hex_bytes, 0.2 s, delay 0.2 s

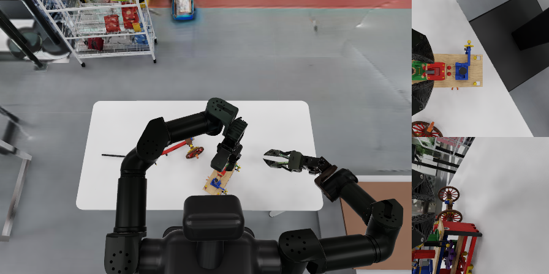R 260 1194 380, -81 49 30, -26 15 -95, 17. L 60 1108 312, -14 97 -22, -86 -1 51, 25. Camera 1346, -1 93 37, 100 1 0

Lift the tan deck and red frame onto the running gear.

800800800800800800D0F7F68007FC81180D80EFFF
